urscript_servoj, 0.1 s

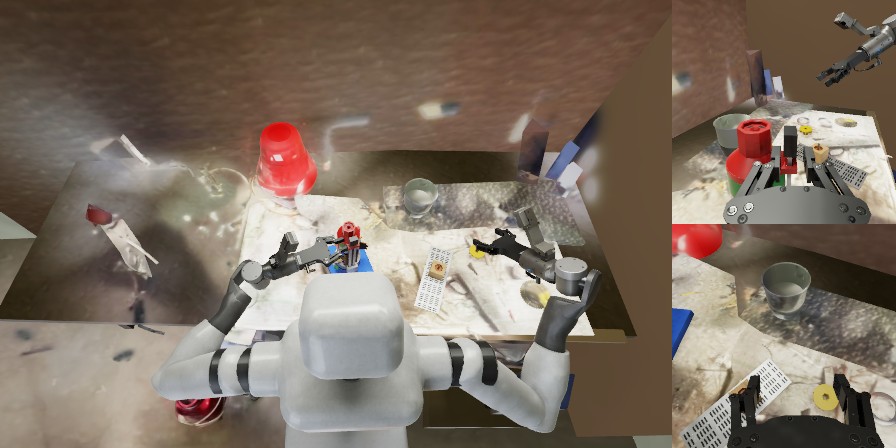R joints -20 44 54 -118 13 57 72, 369 -418 227, 75 35 -57, 42 -91 1, 72. L joints -4 45 26 -117 -46 -1 -36, 357 1 226, 30 -95 11, -95 -30 0, 23. Camera -124 25 1135, 52 -1 -86, -3 -100 -1
servoj([-0.3513, 0.7603, 0.9499, -2.0595, 0.2261, 1.0025, 1.2484]) # right
rq_move(0) # right
servoj([-0.0614, 0.7923, 0.4588, -2.0406, -0.7978, -0.0091, -0.6333]) # left
rq_move(174) # left

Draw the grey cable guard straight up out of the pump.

servoj([-0.0766, 0.7413, 0.4895, -2.0063, -0.7767, -0.0359, -0.6349]) # left
rq_move(178) # left
